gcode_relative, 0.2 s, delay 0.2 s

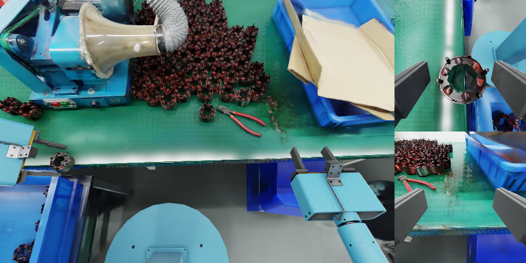R 373 -417 82, 92 1 -38, 1 -100 0, 72. L 375 236 39, 1 -64 -77, -100 0 -1, 67. Camera 248 -126 550, 37 -2 -93, -2 -100 1

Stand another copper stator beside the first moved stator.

T2 G91 G1 X0.3 Y-0.1 Z0.1 A0.0 B0.0 C0.0 S67.7
